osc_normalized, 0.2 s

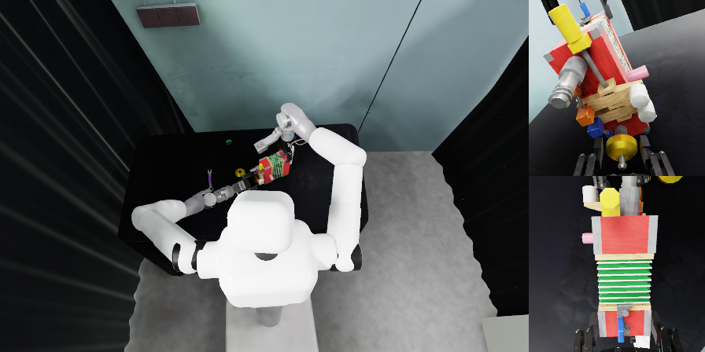R 536 -89 159, 0 0 -100, 88 48 0, 60. L 469 48 35, 54 -80 -25, -81 -43 -40, 47. Camera -193 4 1278, 48 0 -88, 0 -100 0

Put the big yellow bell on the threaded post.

[0.000, 0.000, 0.000, 0.000, 0.000, 0.000, 0.46, -0.093, 0.129, 0.066, 0.022, 0.015, 0.026, -0.28]
